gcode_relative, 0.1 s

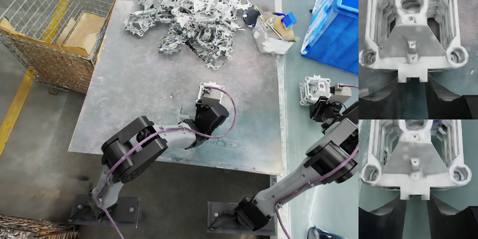R 432 -549 19, 88 -2 -48, -3 -100 -1, 27. L 374 -108 27, 82 -16 -55, -17 -98 4, 27. Camera -24 -14 875, 39 2 -92, 5 -100 1

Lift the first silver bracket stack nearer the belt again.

T1 G91 G1 X0.0 Y0.0 Z0.0 A-0.2 B0.0 C0.1 S0.0
T2 G91 G1 X0.3 Y0.1 Z0.4 A0.0 B0.0 C0.0 S0.0
